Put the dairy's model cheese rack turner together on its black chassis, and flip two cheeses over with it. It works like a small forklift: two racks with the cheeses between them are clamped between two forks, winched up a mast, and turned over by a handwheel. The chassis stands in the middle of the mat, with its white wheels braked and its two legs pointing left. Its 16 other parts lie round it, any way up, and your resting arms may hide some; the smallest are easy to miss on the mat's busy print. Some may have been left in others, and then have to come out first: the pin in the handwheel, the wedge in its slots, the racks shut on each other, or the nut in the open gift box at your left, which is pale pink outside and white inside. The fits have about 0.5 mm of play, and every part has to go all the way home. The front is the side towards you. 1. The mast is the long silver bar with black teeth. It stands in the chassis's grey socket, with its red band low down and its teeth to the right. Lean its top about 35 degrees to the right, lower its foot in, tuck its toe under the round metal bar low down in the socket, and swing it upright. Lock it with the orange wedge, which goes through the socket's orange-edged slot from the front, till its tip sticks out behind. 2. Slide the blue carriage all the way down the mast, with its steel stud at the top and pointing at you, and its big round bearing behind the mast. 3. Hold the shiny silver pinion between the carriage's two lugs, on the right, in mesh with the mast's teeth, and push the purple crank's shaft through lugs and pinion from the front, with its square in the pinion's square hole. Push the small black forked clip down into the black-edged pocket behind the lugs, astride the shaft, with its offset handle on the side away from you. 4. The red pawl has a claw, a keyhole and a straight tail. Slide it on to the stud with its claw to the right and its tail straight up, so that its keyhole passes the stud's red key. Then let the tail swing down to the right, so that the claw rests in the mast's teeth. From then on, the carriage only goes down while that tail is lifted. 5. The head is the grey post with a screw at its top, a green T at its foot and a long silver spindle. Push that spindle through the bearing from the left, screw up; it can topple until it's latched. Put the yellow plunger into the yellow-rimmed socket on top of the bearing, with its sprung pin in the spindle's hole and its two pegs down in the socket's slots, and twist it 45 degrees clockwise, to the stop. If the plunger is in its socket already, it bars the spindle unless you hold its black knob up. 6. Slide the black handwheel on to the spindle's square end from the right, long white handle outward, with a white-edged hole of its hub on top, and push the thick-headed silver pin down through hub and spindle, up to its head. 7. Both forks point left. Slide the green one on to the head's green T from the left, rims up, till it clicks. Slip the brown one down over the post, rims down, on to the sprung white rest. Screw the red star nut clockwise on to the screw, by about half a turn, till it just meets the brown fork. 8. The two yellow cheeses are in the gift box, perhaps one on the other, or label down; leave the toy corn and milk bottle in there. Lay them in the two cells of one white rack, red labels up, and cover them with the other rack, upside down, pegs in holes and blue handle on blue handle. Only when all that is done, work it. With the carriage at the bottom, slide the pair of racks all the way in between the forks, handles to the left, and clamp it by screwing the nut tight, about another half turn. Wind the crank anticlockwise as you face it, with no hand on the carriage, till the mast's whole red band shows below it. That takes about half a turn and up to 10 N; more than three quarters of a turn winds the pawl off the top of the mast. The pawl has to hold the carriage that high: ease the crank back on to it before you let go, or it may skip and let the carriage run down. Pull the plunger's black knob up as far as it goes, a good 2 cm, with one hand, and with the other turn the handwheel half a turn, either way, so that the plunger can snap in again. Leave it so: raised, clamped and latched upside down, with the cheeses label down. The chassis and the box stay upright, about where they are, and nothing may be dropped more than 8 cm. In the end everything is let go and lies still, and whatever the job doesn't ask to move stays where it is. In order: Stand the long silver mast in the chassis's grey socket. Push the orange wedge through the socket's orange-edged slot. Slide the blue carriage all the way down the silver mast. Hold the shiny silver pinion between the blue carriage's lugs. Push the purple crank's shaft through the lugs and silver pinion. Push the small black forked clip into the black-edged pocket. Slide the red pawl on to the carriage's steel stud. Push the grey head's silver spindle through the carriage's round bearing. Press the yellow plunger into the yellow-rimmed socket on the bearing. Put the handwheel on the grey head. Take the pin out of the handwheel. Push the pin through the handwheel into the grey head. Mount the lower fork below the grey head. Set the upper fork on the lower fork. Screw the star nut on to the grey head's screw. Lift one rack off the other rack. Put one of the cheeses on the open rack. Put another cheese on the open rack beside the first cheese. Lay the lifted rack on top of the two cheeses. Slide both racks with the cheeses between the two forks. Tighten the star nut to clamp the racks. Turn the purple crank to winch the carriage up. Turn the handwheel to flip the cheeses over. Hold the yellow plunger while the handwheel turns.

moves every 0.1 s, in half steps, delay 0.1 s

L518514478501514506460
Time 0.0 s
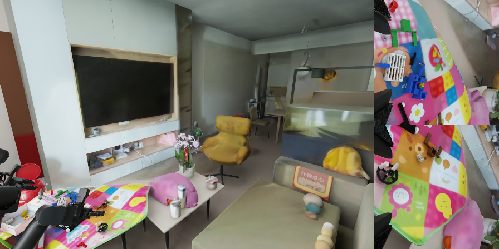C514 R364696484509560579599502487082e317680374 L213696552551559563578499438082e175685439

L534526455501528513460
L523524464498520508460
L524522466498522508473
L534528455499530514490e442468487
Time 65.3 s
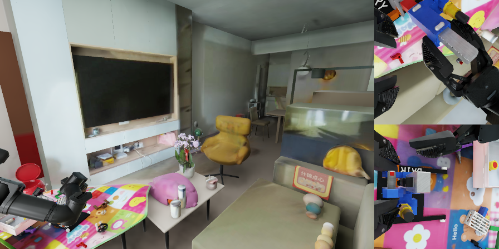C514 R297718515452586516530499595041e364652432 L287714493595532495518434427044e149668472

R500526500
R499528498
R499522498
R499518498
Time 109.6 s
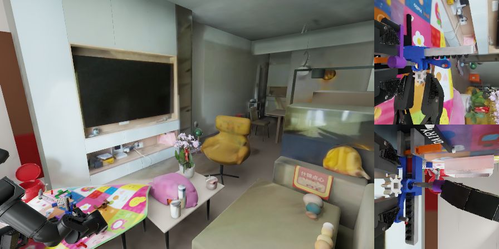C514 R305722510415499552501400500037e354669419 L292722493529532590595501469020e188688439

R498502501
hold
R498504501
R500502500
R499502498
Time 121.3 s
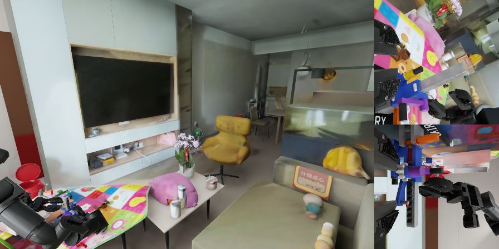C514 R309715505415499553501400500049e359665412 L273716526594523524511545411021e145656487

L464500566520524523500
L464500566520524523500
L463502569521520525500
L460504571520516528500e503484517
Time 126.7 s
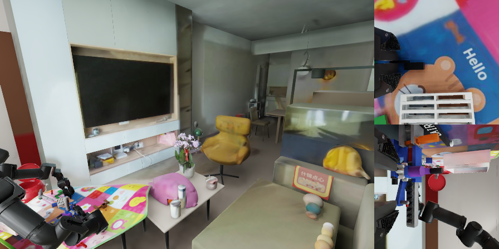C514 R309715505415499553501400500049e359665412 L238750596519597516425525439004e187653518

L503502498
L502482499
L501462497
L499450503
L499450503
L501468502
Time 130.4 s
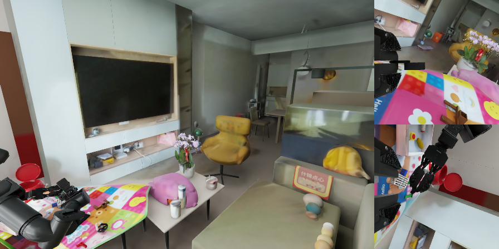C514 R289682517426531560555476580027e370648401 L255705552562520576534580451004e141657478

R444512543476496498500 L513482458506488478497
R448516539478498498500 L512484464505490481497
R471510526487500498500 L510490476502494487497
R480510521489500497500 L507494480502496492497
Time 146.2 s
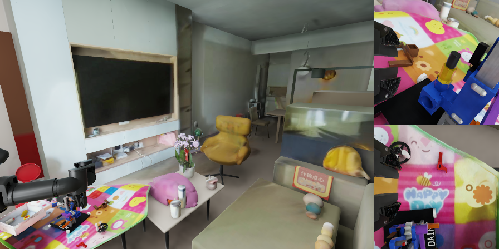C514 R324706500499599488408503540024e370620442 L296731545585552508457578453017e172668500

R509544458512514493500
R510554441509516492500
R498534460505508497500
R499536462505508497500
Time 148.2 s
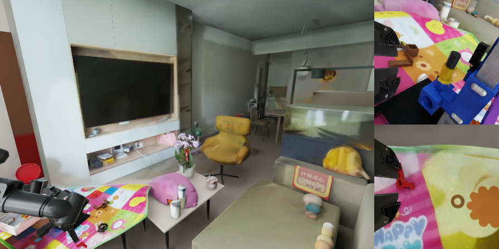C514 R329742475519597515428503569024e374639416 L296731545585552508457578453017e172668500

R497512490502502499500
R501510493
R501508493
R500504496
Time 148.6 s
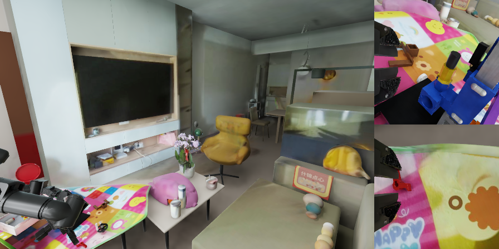C514 R329744473519597515429503570024e374640415 L296731545585552508457578453017e172668500

hold
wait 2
R504514502500502500500
R507528508498504501500
R511544507
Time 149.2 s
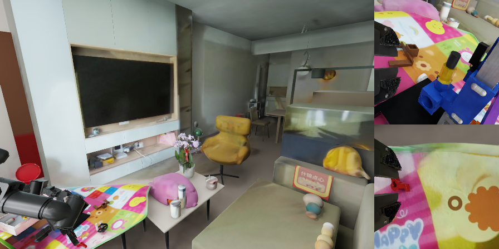C514 R329747473519597514430503571024e373642415 L296731545585552508457578453017e172668500

R512548509
R510532501
R503512498497500499476
R499502498498500501476
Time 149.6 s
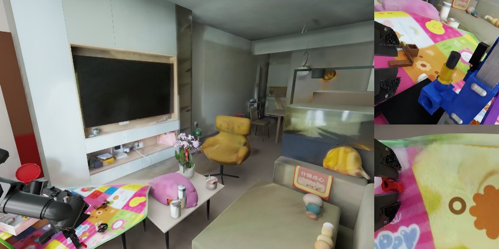C514 R331753475519597514430504571017e372644417 L296731545585552508457578453017e172668500

R500500500500500500484
R503500498499500498490
R502500496499500498490
R502500499500500500490
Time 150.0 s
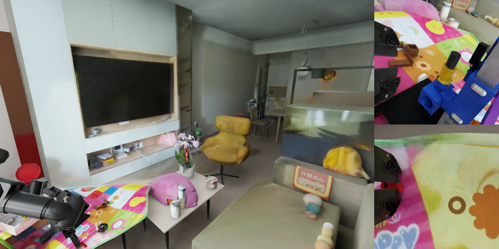C514 R331753475519597514430504571011e372644417 L296731545585552508457578453017e172668500

R502480499
R500460500
R498448504
R497448506
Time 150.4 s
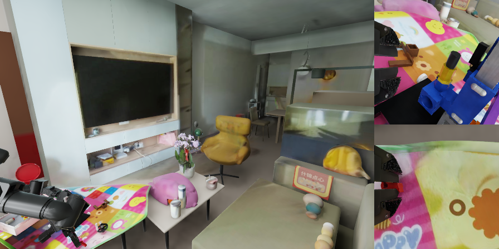C514 R331747474519597513430504571011e373642416 L296731545585552508457578453017e172668500

R498468505
R499486507
R499496503
R499496503
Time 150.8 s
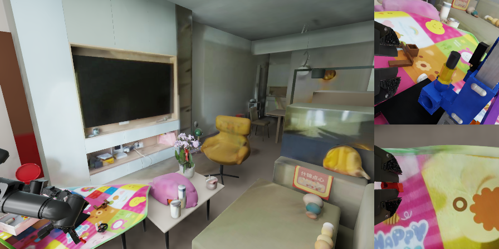C514 R331743474519597514430504571010e374640415 L296731545585552508457578453017e172668500

R499496503
R500496504
R502498503
R501498502
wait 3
R492490507505490488490
R487482514510480476490
R471482510511474475490
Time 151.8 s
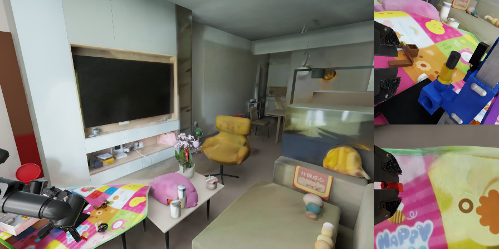C514 R331741477527594520425508566010e373641417 L296731545585552508457578453017e172668500

R473484506511476475490
R474486503510476476490
R476484507509474474490
R476484507509474474490
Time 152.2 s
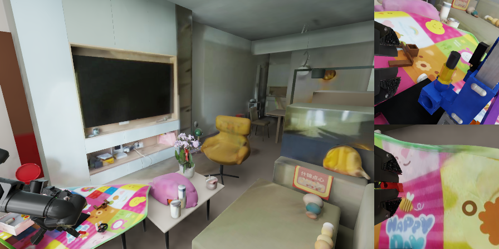C514 R327736480541584535417518553010e370646423 L296731545585552508457578453017e172668500

R475484509510476473490
R477486508510476473490
R479486507509474474490
R482484508510474473490
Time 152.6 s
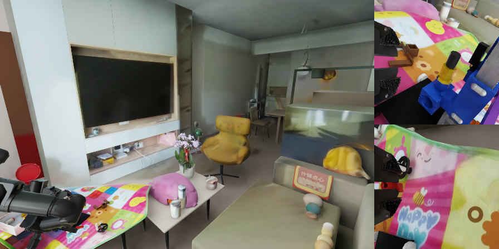C514 R323731483549572550414531540010e366650429 L296731545585552508457578453017e172668500

R482482513512476473490e482524513
R481484511509476472490e482526508
R479484512510476473490
R478482515510476473490
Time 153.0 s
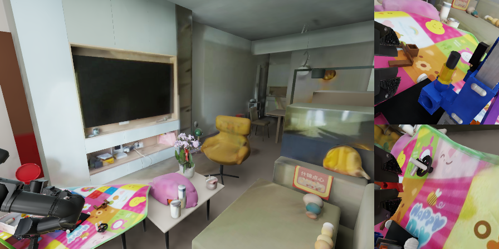C514 R319726487551555566415546527010e363655429 L296731545585552508457578453017e172668500

R483484510510478473491
R484484509510478473491
R483484510510476473491
R481484511510476473490
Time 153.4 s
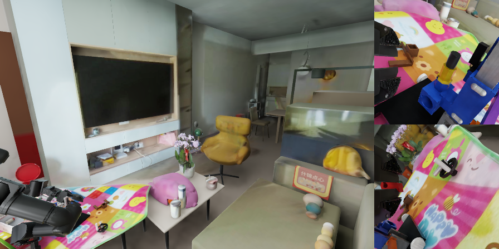C514 R315721489548539578422560518010e361661424 L296731545585552508457578453017e172668500

R479484512512476473491e490516487
R478484510512476473491e492516482
R480486509509476472491
R483484510509476472491
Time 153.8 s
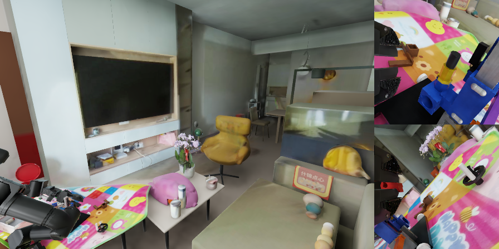C514 R311717492540521589434574512010e360663422 L296731545585552508457578453017e172668500

R480482514510476473491e500502491
R478484515510476473491e500504484
R484486509510478473491
R483484510510476473491
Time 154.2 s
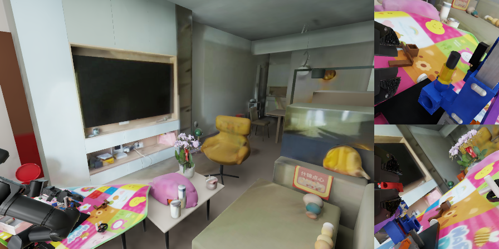C514 R307712496526506596448585509010e360662422 L296731545585552508457578453017e172668500

R481484511511474471491
R479484516511476471491e505492502
R480488518509478474491e505492504
R493498516505488484490
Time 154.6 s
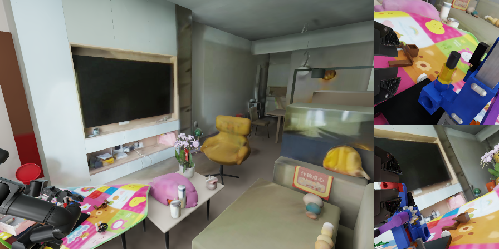C514 R303708499509494599464593509010e361660424 L296731545585552508457578453017e172668500

R497502515502494492490
R496504514
R495504512501496497490
R495504512
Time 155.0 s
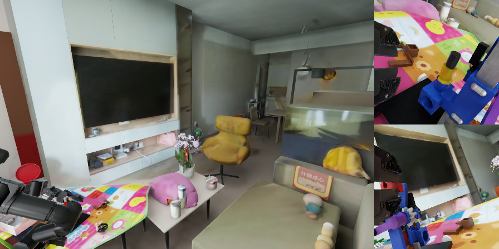C514 R303708502505492600467594509010e361659426 L296731545585552508457578453017e172668500

R497504511501496497490
R497504511e498494522
R498504508501498497490e497494523
R496500505
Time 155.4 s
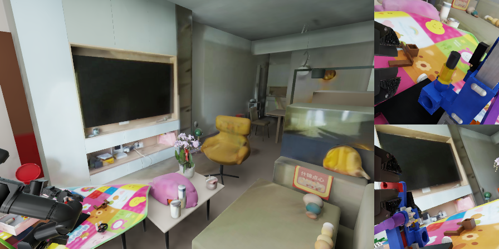C514 R302708504504491600469594509010e361658428 L296731545585552508457578453017e172668500

hold
hold
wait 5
R502500503499492503490
R505498504498484505491
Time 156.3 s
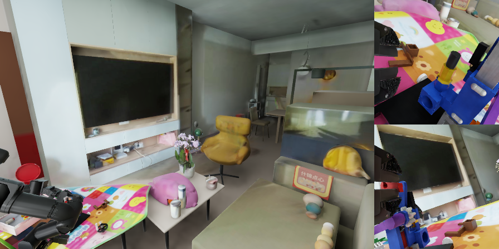C514 R301708504501492600467594508010e362657430 L296731545585552508457578453017e172668500

R512500509498490501491
R510502510e503482521
R503500510e498488524
R500498512
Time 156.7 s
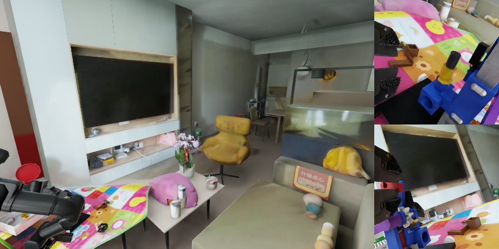C514 R303708506496492600467594506010e364653432 L296731545585552508457578453017e172668500

R503500510
R504500511
R502500508
R500500504
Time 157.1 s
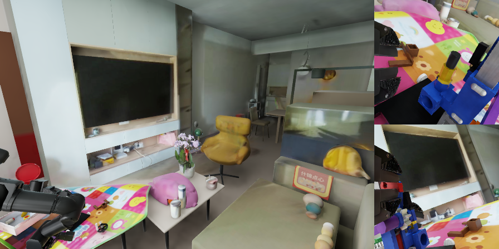C514 R304708508496492600467594506010e363652434 L296731545585552508457578453017e172668500

Re499496510
hold
hold
hold
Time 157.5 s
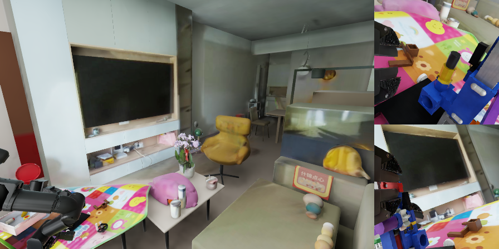C514 R304708508496492600467594506010e363652435 L296731545585552508457578453017e172668500

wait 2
R502500503
R503500510
R501500511
R502500512
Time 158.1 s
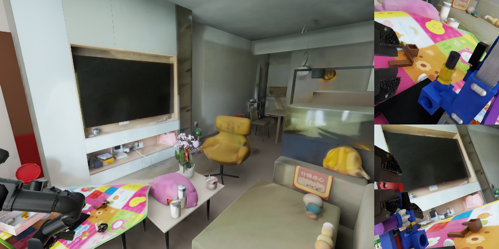C514 R304708509496492600466594506010e363651435 L296731545585552508457578453017e172668500

R504500516
R505500518
R505500513
R502500508
